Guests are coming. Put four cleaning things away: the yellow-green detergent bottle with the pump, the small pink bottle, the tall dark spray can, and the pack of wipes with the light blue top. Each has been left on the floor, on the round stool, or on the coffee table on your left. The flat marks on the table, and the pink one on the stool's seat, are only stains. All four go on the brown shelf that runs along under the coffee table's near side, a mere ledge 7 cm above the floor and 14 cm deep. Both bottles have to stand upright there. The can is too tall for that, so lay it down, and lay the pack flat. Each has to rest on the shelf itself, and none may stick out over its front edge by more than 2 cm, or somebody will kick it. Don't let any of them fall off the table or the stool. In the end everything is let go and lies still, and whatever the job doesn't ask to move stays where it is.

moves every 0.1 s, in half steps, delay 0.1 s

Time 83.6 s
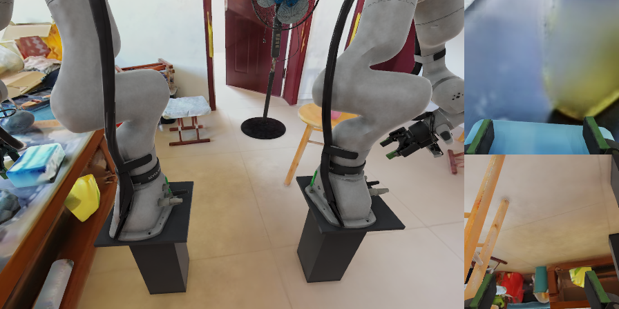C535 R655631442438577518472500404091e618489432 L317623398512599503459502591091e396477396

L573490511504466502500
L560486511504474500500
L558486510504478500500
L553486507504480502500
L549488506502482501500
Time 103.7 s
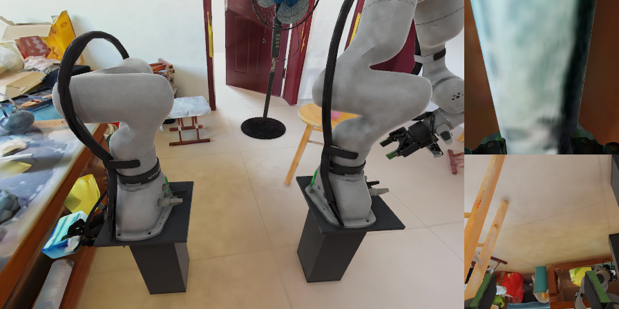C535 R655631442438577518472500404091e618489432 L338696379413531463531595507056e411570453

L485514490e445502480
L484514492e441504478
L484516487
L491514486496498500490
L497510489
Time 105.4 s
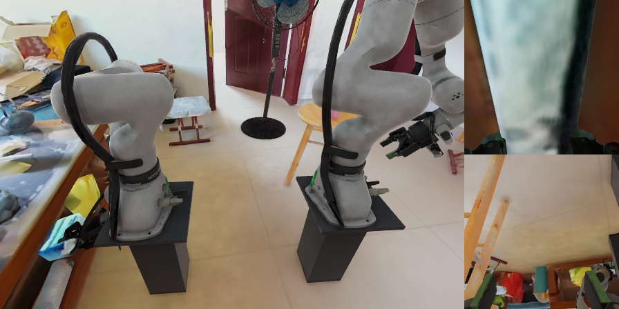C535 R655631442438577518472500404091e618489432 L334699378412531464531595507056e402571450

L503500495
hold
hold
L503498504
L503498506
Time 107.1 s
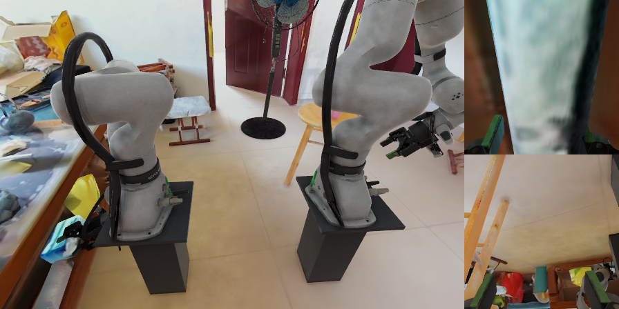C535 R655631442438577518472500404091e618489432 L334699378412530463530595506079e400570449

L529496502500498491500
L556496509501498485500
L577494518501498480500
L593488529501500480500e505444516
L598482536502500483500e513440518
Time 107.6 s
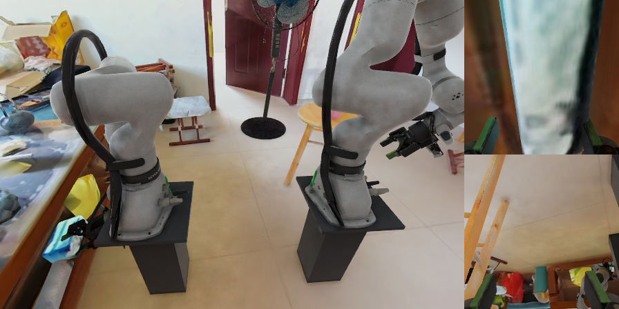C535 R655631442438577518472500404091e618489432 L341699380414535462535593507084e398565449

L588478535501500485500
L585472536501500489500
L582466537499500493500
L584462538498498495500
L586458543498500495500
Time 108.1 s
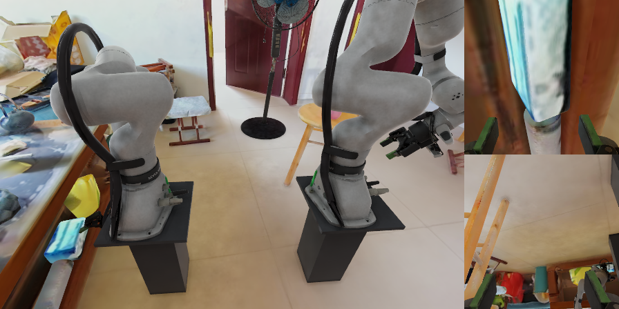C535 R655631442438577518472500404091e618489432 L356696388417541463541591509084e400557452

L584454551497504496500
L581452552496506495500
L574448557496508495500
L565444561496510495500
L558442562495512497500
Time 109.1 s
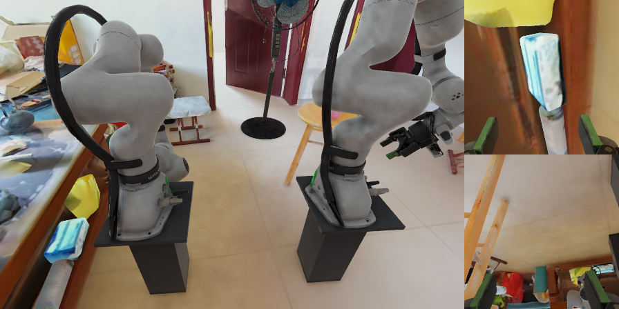C535 R655631442438577518472500404091e618489432 L376679415414543474545589499084e412535456

L566412607493524496500
L551436570493516496500
L536460535496510495500e548450491
L522482505e536474496
L516498491
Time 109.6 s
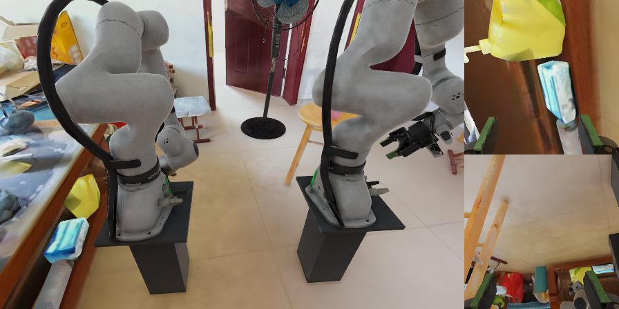C535 R655631442438577518472500404091e618489432 L384666432411543484545589491084e420521454

L515506488
L515508490
L514508491
L515508492
L514508494
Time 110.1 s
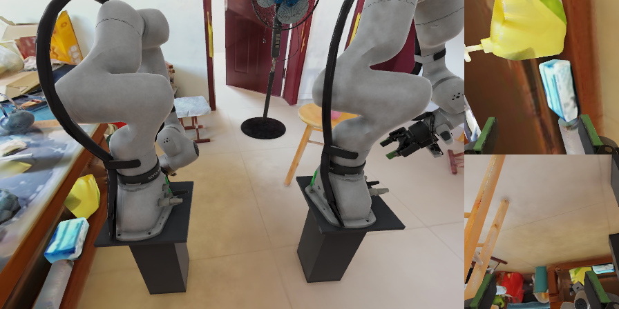C535 R655631442438577518472500404091e618489432 L384666431411543483545589491084e421520453

L510504498
L507504499
L505504498
L505504498
L505504498
L505504498
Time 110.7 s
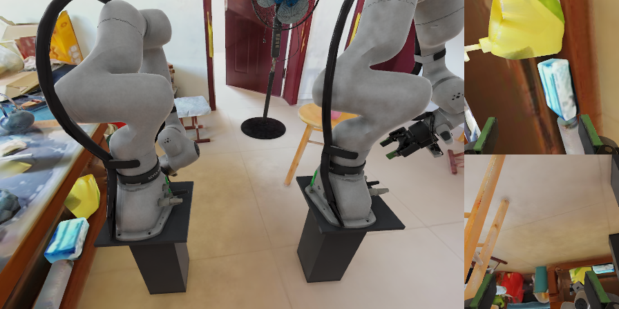C535 R655631442438577518472500404091e618489432 L385666431411544484545589490084e422520454

L504502500
hold
hold
hold
hold
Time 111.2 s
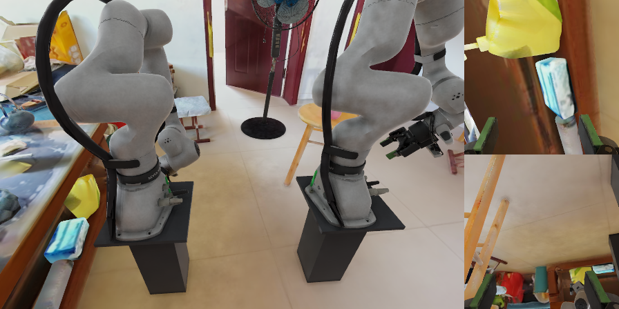C535 R655631442438577518472500404091e618489432 L385666431412544483546588491084e423520454

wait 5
L522488514495510502480
L545474531487520502480
L560464541485528503484
L573454550484534505495
L574446553483538507500
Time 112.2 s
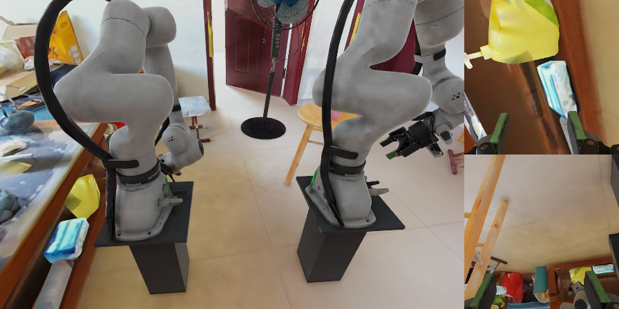C535 R655631442438577518472500404091e618489432 L391664434411544487546587482064e427518453

L564448545485534508500
L563446544483536507500
L563446547481536506500
L555450541483532507500
L558448544483534507500
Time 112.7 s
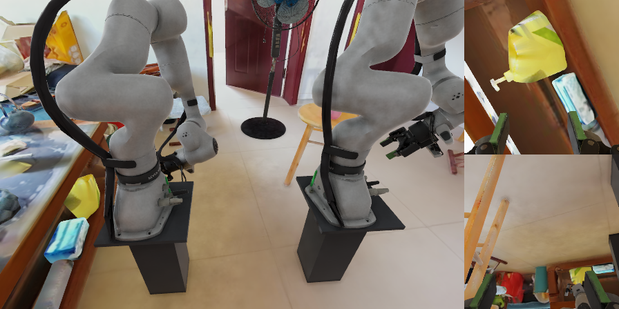C535 R655631442438577518472500404091e618489432 L404657443409542503538585463064e438513451

L562446546483536507500
L553452541485532508500
L558448544483534507500e536460471
L562446546483538507500e536456467
L555450542486534506500
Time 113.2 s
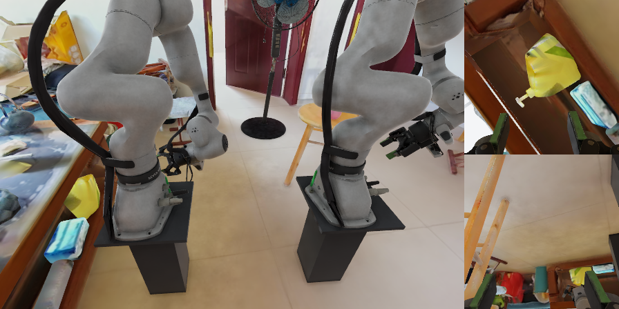C535 R655631442438577518472500404091e618489432 L415651451411542517527580446064e444507447

L561446543485536508500
L563444547483538507500
L555450542486532506500
L559448547486534506500
L562446549486538509500
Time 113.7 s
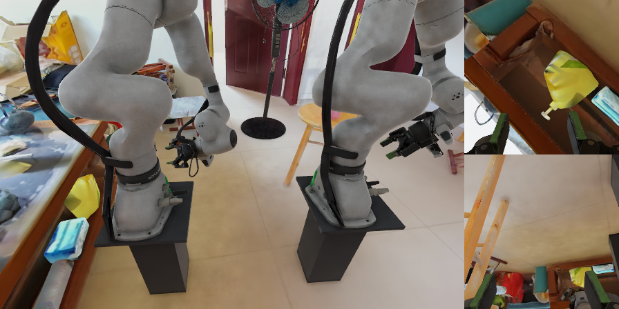C535 R655631442438577518472500404091e618489432 L426644457415543530513573433064e449500442

L557450546487536507500
L563448547489538508500
L569446550487540507500
L563450547489538508500
L568450547489540508500
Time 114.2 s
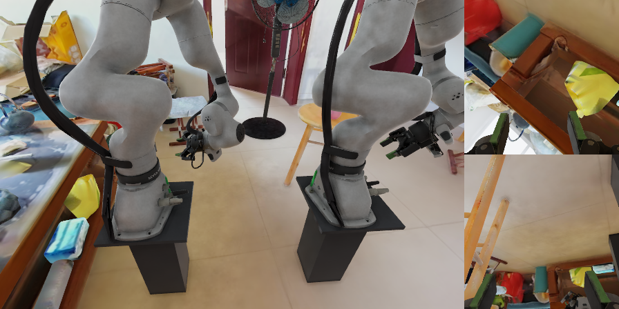C535 R655631442438577518472500404091e618489432 L439636465421544543495564423064e451494435

L572448547489542508500
L570452544490538506500
L575452542490538506500
L580450542490540506500
L576454540491538504500e503462452
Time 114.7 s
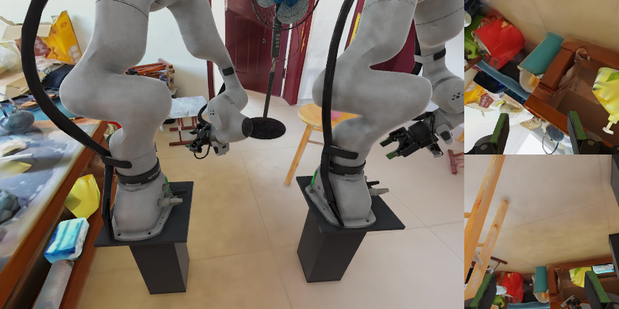C535 R655631442438577518472500404091e618489432 L451630470429545554477557421064e453489429

L581452540490540506500
L583448539492540507500
L580448538492540507500
L583448535494540508500
L585448536494540508500
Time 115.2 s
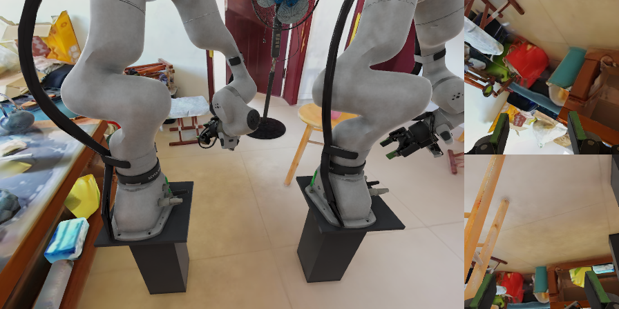C535 R655631442438577518472500404091e618489432 L465623476440548564457549424064e454483422

L582450532494538508500
L587450532494538508500
L591450532495540509500
L590450534496538507500
L594450532498538508500
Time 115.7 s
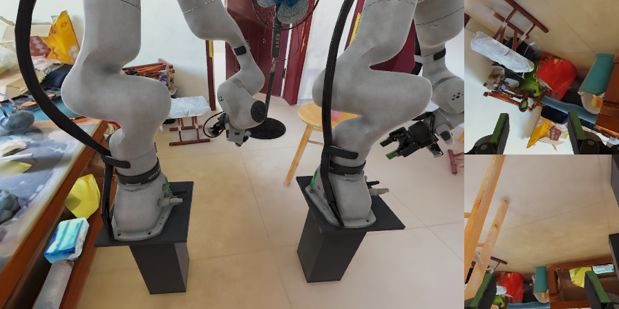C535 R655631442438577518472500404091e618489432 L480615479454550573438541433064e454479415

L595450530498538508500
L593452529498538508500
L596452528500538509500
L597450526500538509500
L595452525502538510500
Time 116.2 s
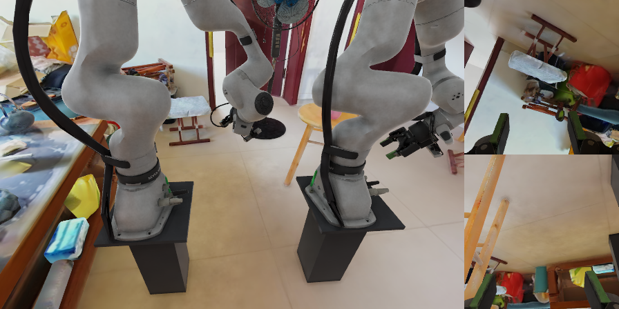C535 R655631442438577518472500404091e618489432 L499608482471551581421534450064e454476409

L597452522502538510500
L597452522503538508500
L593454520503536508500
L596454519504538509500
L597454517504538509500
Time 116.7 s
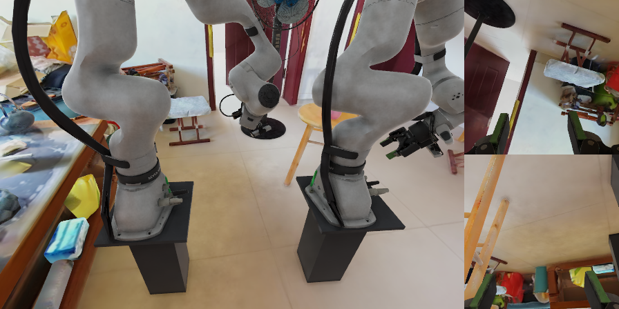C535 R655631442438577518472500404091e618489432 L514602483485551585410529467064e454475406

L594456516505536507500
L595456514505536507500
L596456515505538507500
L592458515505536507500
L594458516507536508500
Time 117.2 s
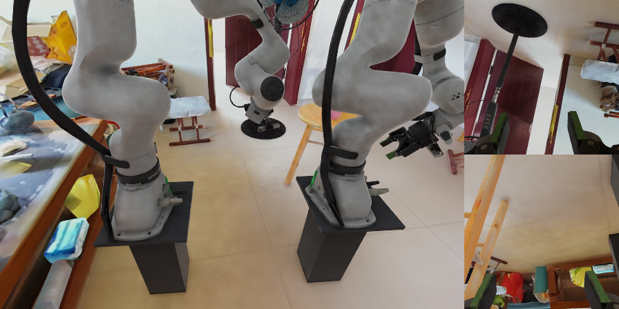C535 R655631442438577518472500404091e618489432 L532595483505551586403523492064e454474404

L596456515507536508500
L592458515505534507500
L595460514505536507500
L596460515505536507500
L593464517505534507500
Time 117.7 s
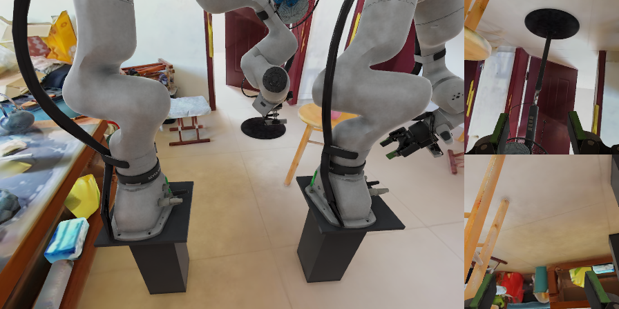C535 R655631442438577518472500404091e618489432 L547588481520550584402517513064e454474404

L597464517503534506500
L602468518503534506500
L601472519503534508500
L602474520501534507500e519526546
L603474523501534507500e521528550
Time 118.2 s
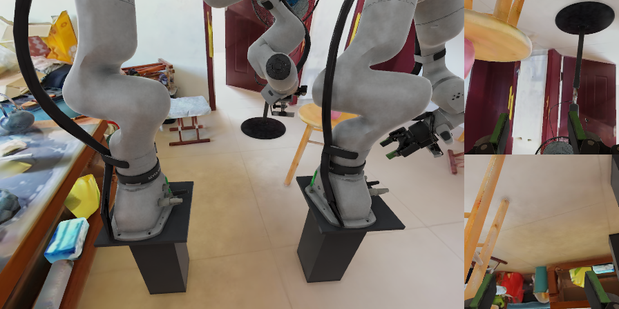C535 R655631442438577518472500404091e618489432 L563581480536550579407510536064e455475405

L604474526502534505500
L603474527503534506500
L604478530503534506500
L599482532503530508500
L579490535502522505500
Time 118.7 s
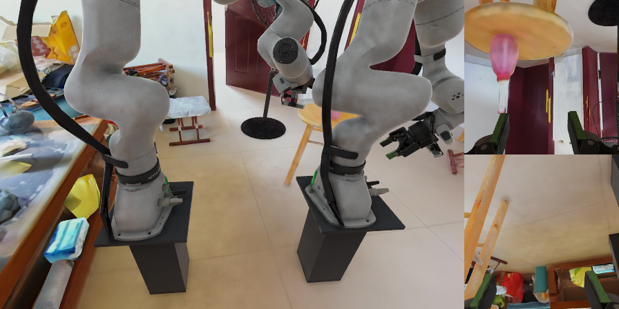C535 R655631442438577518472500404091e618489432 L582572477551552568419504558064e458478410

L569496536500518504500
L558500535498514504500
L552500534499512502500
L546500538499510502500
L538504536497506501500
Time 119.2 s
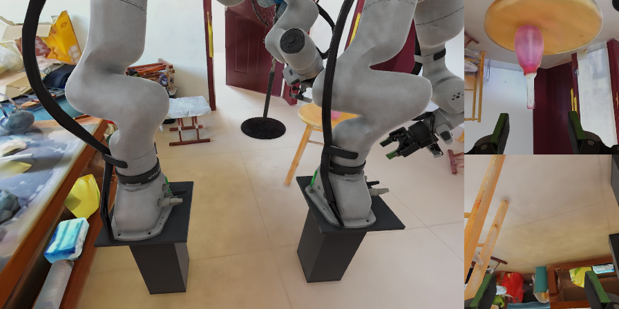C535 R655631442438577518472500404091e618489432 L592569477558553562427500568064e460481415

L530506536497504501500
L525508538
L522508539498502499500
L521508538498500499500
L521508538497500501500
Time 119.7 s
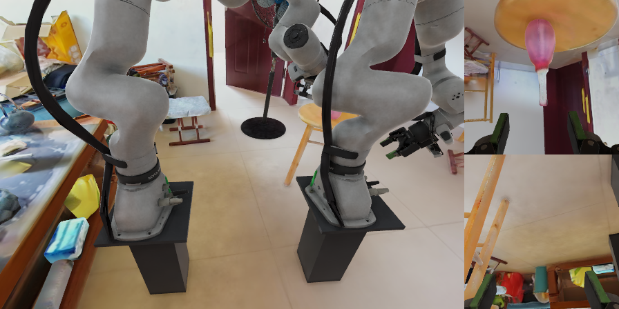C535 R655631442438577518472500404091e618489432 L598567477561554558431500573064e462483417

L515510540
L511512540
L504514540
L502516539
L499516540
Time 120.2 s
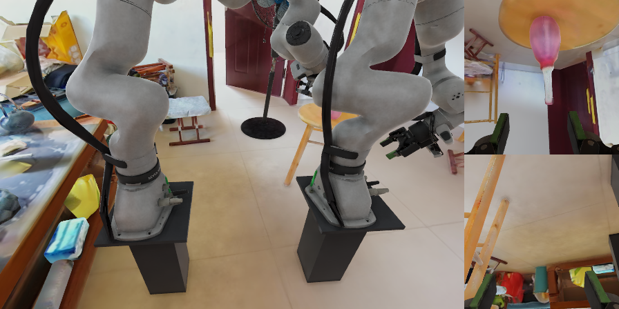C535 R655631442438577518472500404091e618489432 L600567476562555557433499574064e463485418

L499516540
L499514540
L499514540
L499514540
L518524559503494495513
L539534580506494492513
L553542587508496489510
L565548591509494487500
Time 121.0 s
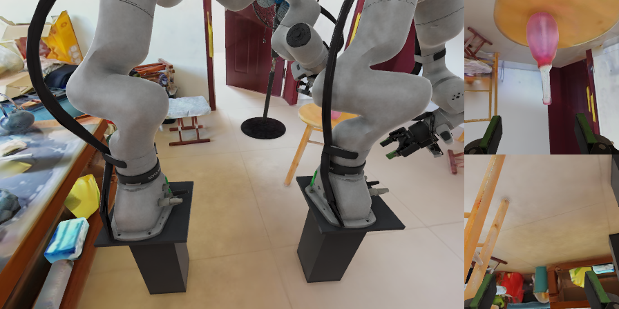C535 R655631442438577518472500404091e618489432 L603568482563553558433498574077e465488422

L573550593508494484500
L571544592509492482500
L574542596509492482500
L573540597510492481500
L566536594509492482500
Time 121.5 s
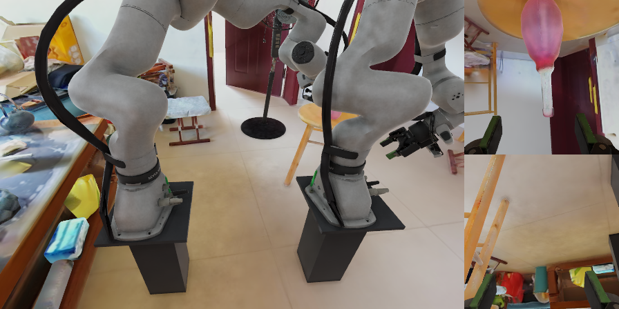C535 R655631442438577518472500404091e618489432 L614575492566545560434498575077e473502430

L560536588507492486500
L551532583505492487500
L543528577506492489500
L534524568506494492500
L528522562506494494500
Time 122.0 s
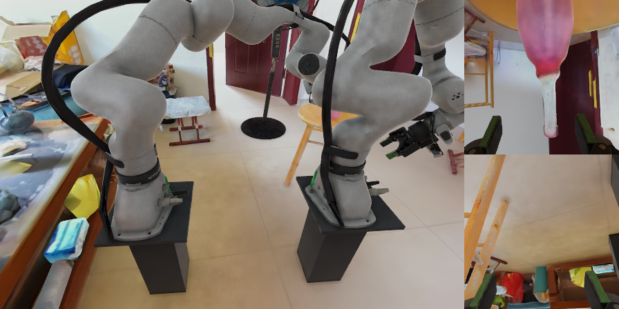C535 R655631442438577518472500404091e618489432 L623579500567541562433500574077e479514434

L521520559503496495500
L517518554503496495500
L510518553502496496500
L509520552502494496500
L507522551501494498500
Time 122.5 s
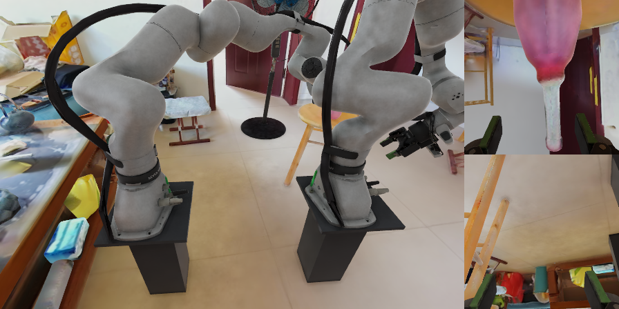C535 R655631442438577518472500404091e618489432 L628581503568539562433499574077e483521435

L504522548499494497500
L500520543499494497500
L496518541499494497500
L493516539499494497500
L489516537498494499500
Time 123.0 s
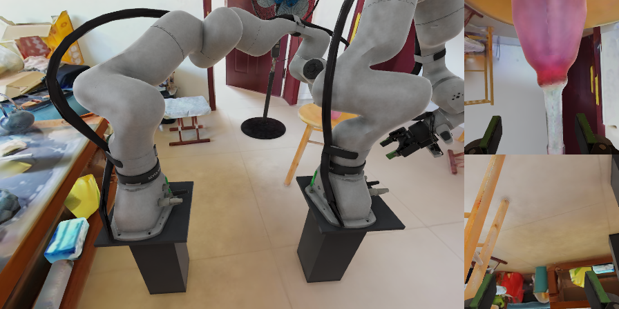C535 R655631442438577518472500404091e618489432 L630581505569538562433499574077e485525435

L488516536498494499500
L488516536498492499500
L488516536501492498500
L488516536501492498500
L488516536501492498500
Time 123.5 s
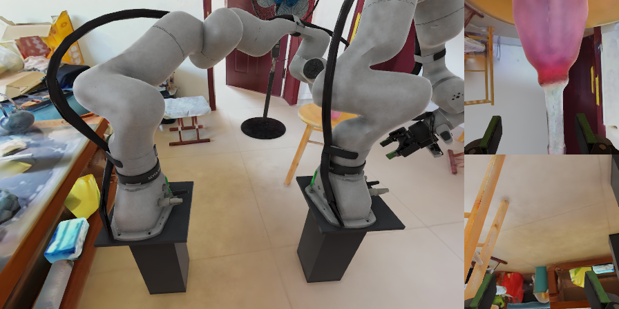C535 R655631442438577518472500404091e618489432 L630581505569538562433499575077e485525435

L487516538501492498500
L487516538501492498500
L487516538501492498500
L484518543501492498500
L483520550501492498500
L483522550499494497500
L483520545
L485518542
L485516542
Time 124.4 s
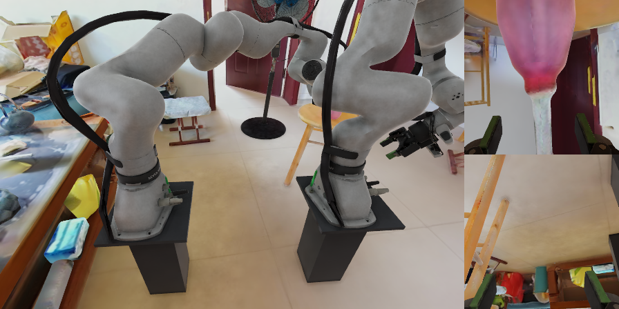C535 R655631442438577518472500404091e618489432 L629583509568538563432499573077e485527436

L485514537
L485514533
L488512527
L487510525
L487510525
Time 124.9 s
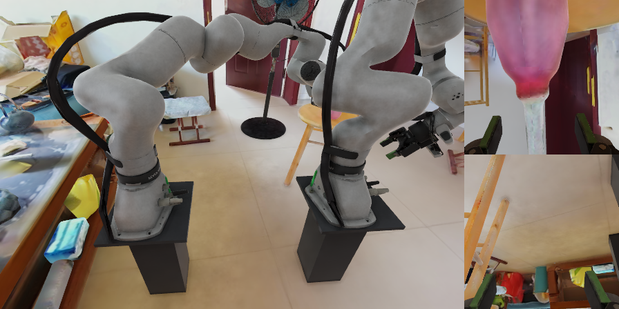C535 R655631442438577518472500404091e618489432 L629584511568538563432500573077e486529436

L487510525
L487510525
L488510523
L488510523
L489510521
L491508518
L492506516
